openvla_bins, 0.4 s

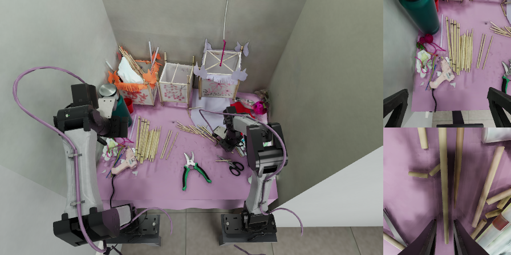R 178 101 1023, -1 53 85, 69 -61 39, 18. L -276 3 732, -2 9 100, 100 2 2, 90. Camera 932, 1 -53 -85

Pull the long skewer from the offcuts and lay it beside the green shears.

128 128 128 129 128 128 9 128 128 128 128 128 128 255
